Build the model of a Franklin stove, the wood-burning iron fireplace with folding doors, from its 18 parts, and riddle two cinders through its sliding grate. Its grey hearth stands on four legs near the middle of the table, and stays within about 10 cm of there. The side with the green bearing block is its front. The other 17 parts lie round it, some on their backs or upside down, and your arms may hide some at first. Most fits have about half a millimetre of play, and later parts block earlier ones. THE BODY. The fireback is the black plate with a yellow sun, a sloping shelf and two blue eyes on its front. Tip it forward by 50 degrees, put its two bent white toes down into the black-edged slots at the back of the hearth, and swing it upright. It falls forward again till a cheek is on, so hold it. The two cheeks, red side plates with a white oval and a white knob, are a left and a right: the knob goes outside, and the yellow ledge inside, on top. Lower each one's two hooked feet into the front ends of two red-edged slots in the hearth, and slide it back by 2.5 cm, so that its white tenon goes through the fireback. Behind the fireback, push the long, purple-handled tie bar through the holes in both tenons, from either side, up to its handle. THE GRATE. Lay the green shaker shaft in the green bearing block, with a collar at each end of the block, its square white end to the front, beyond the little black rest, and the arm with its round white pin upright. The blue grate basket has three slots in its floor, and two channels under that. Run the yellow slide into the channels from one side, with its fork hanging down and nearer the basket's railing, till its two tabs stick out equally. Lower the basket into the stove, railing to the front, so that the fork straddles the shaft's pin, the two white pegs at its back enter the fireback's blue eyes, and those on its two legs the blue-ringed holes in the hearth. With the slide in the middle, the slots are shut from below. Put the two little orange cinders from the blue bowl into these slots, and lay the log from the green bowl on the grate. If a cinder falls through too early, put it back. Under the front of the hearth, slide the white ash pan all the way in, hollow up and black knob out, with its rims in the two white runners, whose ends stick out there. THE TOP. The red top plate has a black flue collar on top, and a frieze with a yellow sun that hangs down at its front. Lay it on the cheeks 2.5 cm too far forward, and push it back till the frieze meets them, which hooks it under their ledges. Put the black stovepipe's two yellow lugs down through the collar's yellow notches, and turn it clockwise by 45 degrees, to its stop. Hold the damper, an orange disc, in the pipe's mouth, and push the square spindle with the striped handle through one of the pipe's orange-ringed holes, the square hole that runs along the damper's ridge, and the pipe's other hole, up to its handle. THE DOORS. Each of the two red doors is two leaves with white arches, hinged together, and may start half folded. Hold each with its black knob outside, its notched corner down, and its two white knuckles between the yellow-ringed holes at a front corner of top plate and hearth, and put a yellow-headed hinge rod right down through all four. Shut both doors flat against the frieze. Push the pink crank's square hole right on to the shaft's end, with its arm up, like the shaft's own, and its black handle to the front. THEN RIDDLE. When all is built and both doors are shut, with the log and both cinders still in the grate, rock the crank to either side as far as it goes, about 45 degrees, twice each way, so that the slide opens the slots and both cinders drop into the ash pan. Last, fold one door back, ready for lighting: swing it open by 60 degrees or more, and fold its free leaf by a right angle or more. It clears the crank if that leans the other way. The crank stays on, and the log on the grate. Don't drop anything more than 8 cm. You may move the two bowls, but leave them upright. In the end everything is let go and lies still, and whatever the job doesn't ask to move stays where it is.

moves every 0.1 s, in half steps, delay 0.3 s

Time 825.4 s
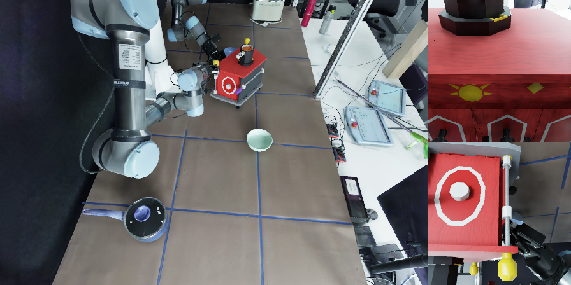C555 R497682500532539586406500535039 L515716534560561448434500425039

L500500500
L500500500500500500476
L500500500500500500484
L500500500500500500484
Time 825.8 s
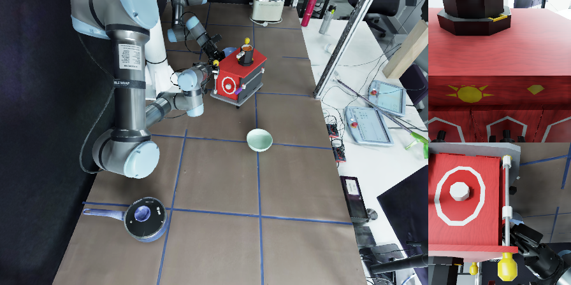C555 R497682500532539586406500535039 L515717533560561448434500425021

L500500500500500500484
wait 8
L498498502
L496496504500502500490
L491496511500510500490
L485496515500516500490
L480496520500522500490
L474496520500526500490
L469496519500528500490
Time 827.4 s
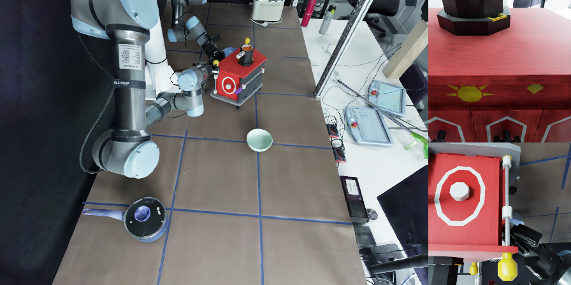C555 R497682500532539586406500535039 L515717534559561447433500426016

L465496517500530500490
L463496513498532500490
L463498511498532500490
L470498506498524500490
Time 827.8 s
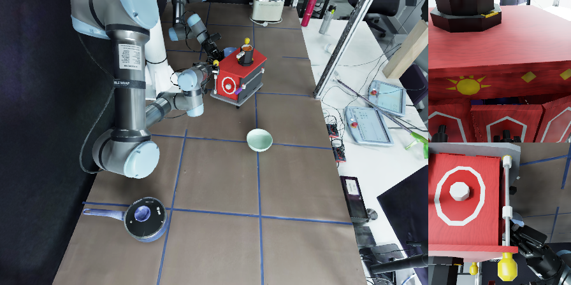C555 R497682500532539586406500535039 L512716536553561442426500433016

L470496502498524500490
L472496500500522500490
L474496498500520500490
L476496496500520500490
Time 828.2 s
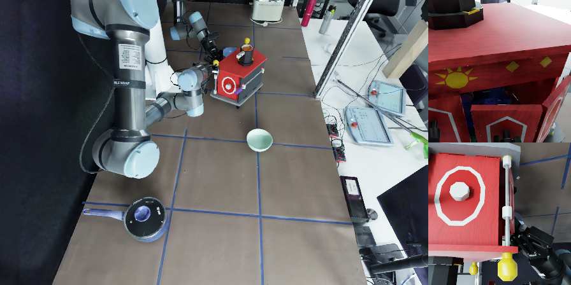C555 R497682500532539586406500535039 L508716537546561436418500442016

L476498496500518500490
L477498494498518500490
L482498496498516498490
L483498493498514498490
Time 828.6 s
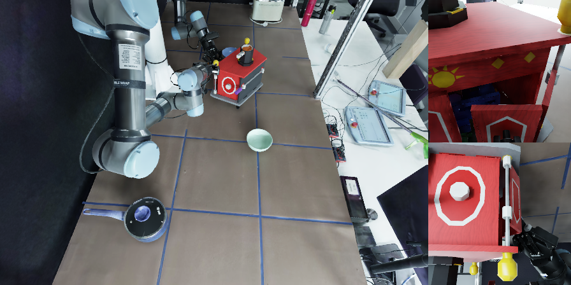C555 R497682500532539586406500535039 L505716537540561432414500449016

L485500493500512500490
L485498493500512500490
L487500493500510500490
L487498493500510500490
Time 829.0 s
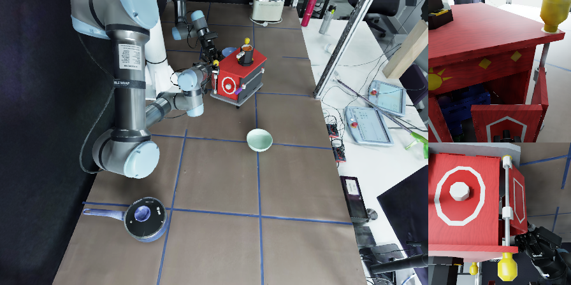C555 R497682500532539586406500535039 L503716536535561429410500455016

L489498493500508500490
L490498495500508500490
L492498495500508500490
L492498495498506500490
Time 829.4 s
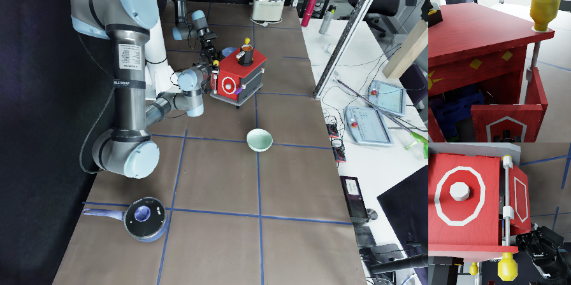C555 R497682500532539586406500535039 L501716536532561428409500459016

L492498495498506500490
L492498495498506500490
L494498495
L494498495500506500490
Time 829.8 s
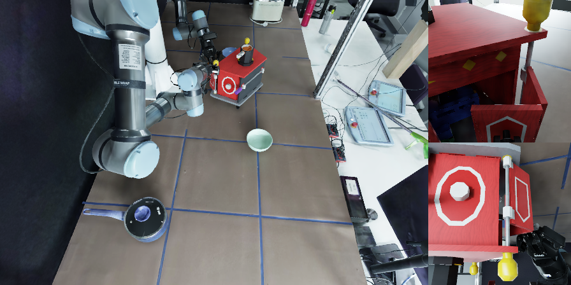C555 R497682500532539586406500535039 L500716535530561427407500462016

L494498495500506500490
L493498493500506500490
L494498495
L496500494
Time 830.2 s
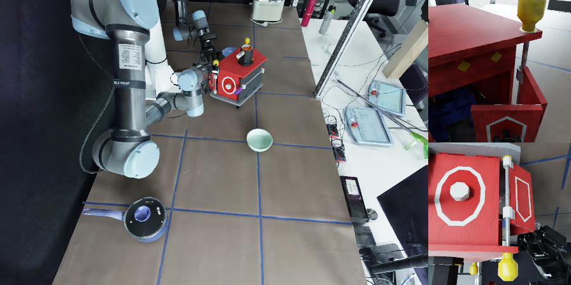C555 R497682500532539586406500535039 L499716534529561426407500464016

L496502496
L498502498
hold
hold
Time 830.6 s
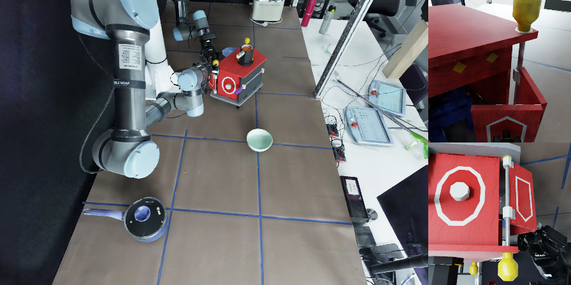C555 R497682500532539586406500535039 L499716534527561426406500466016

hold
hold
L498500498500502500526
L498500498500502500526
L498500500500502500526
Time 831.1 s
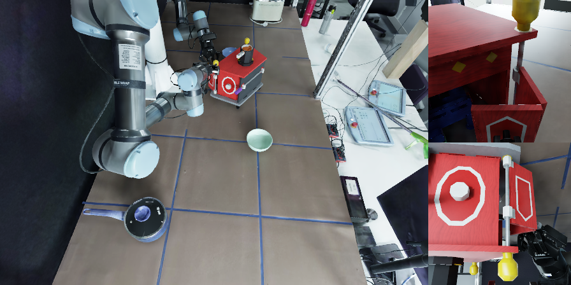C555 R497682500532539586406500535039 L498716534527561425406500466016

L500500500500500500526
L502500500500500500518
hold
hold
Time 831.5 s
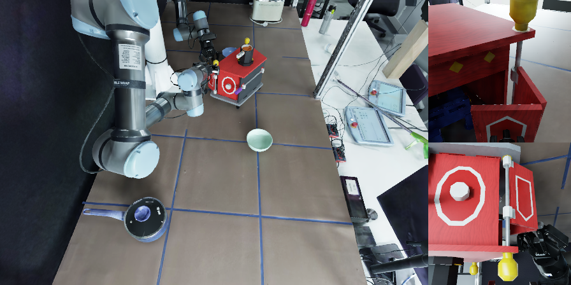C555 R497682500532539586406500535039 L498716533526561425406500467031

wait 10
L497492510
L494486519
L490478527
L487472533
L487470535
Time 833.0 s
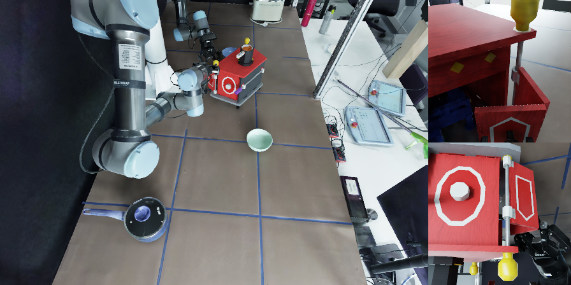C555 R497682500532539586406500535039 L498716534526561425406500467042

L487472533
L488476529
L488478527
L492484519
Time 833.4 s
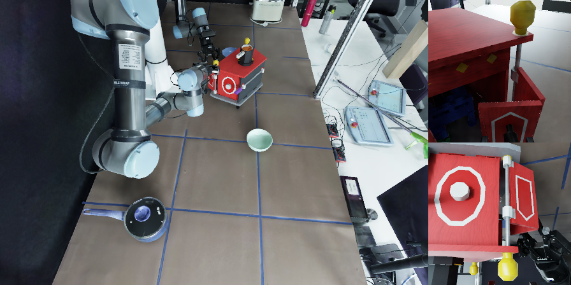C555 R497682500532539586406500535039 L497713537526561425406500467042

L493490513
L495494506
L496496504
L496498502
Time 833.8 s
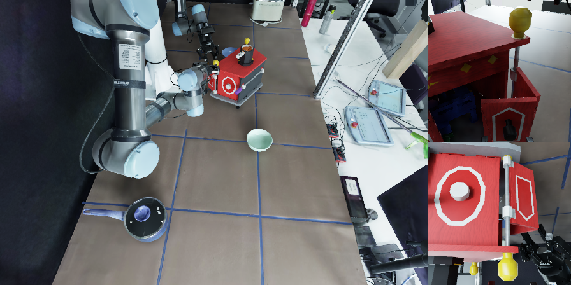C555 R497682500532539586406500535039 L496711540526561425406500467042

hold
hold
hold
hold
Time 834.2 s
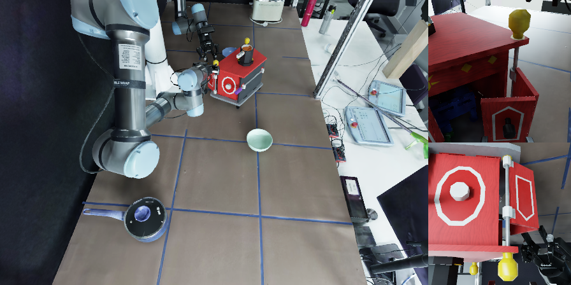C555 R497682500532539586406500535039 L496710541526561425406500467042

hold
hold
hold
hold
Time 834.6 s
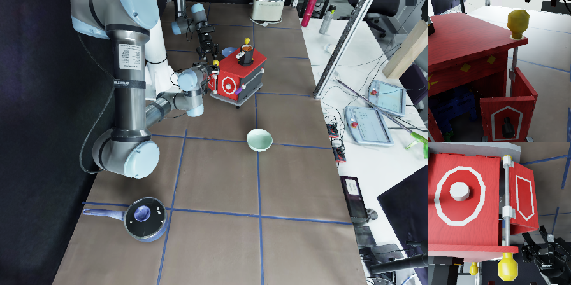C555 R497682500532539586406500535039 L495710541526561425406500467042

hold
hold
hold
hold
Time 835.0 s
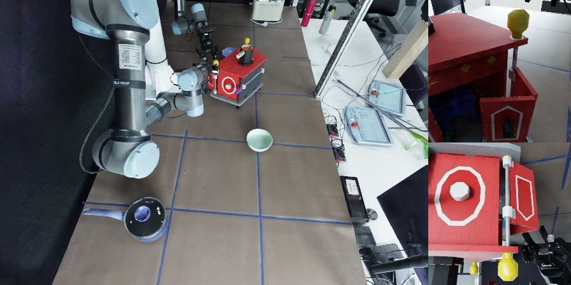C555 R497682500532539586406500535039 L495710541526561425406500467042

hold
hold
hold
hold
